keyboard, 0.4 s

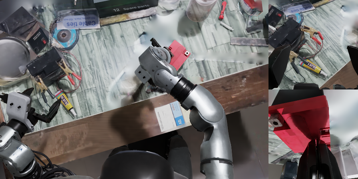R 67 767 205, 30 91 27, -61 -3 79, 0. L -282 669 73, 33 59 74, 93 -5 -37, 82. Camera 864, -5 99 13, 100 5 0

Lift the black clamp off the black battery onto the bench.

R> d21 r23 s7 q2 z44
